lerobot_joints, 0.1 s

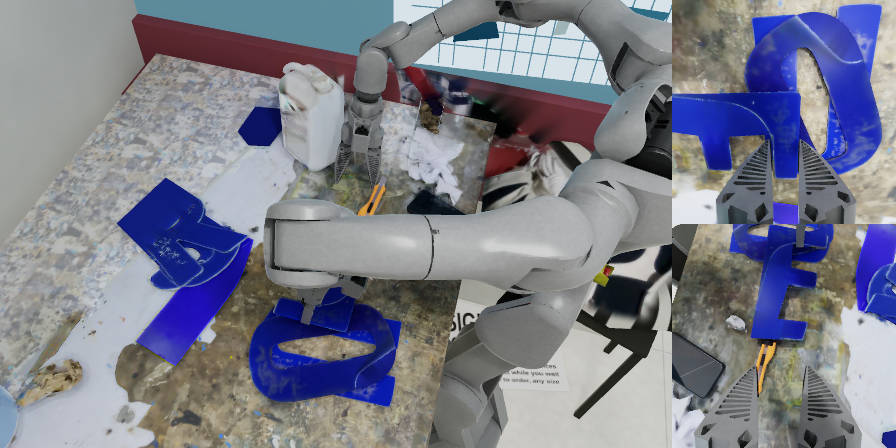R joints 7 -36 -122 -78 24 -4 54, 535 -126 101, -4 21 -98, 89 46 6, 81. L joints -19 42 149 -117 18 12 -43, 421 218 48, 16 6 -99, -34 94 0, 48. Camera -1 708 1210, 35 -49 -79, -81 -59 1
{"right_j1.pos": 6.6, "right_j2.pos": -35.9, "right_j3.pos": -121.9, "right_j4.pos": -77.7, "right_j5.pos": 24.2, "right_j6.pos": -4.1, "right_j7.pos": 54.5, "right_grip.pos": 68, "left_j1.pos": -19.5, "left_j2.pos": 42.1, "left_j3.pos": 148.7, "left_j4.pos": -117.3, "left_j5.pos": 18.1, "left_j6.pos": 11.7, "left_j7.pos": -43.0, "left_grip.pos": 40}

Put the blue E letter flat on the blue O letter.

{"right_j1.pos": 5.8, "right_j2.pos": -39.0, "right_j3.pos": -121.5, "right_j4.pos": -78.7, "right_j5.pos": 26.4, "right_j6.pos": -3.9, "right_j7.pos": 53.4, "right_grip.pos": 69, "left_j1.pos": -21.7, "left_j2.pos": 43.2, "left_j3.pos": 151.5, "left_j4.pos": -116.5, "left_j5.pos": 22.3, "left_j6.pos": 6.4, "left_j7.pos": -40.3, "left_grip.pos": 31}
